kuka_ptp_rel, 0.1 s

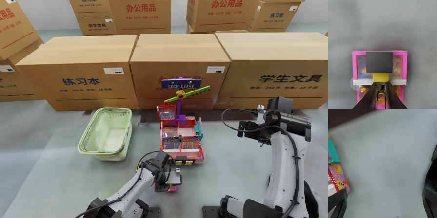R joints -24 75 95 -83 -1 -2, 250 -309 296, 42 -17 -89, -37 -93 0, 97. L joints -30 64 29 -44 16 56, 133 68 30, 1 -33 -94, -100 -4 1, 12. Camera -71 69 822, 68 1 -73, -1 -100 -2

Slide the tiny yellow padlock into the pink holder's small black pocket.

R: GRIP(97.7)
L: PTP_REL {A1 -0.21, A2 0.11, A3 0.07, A4 0.11, A5 -0.03, A6 -0.22}
L: GRIP(12.2)
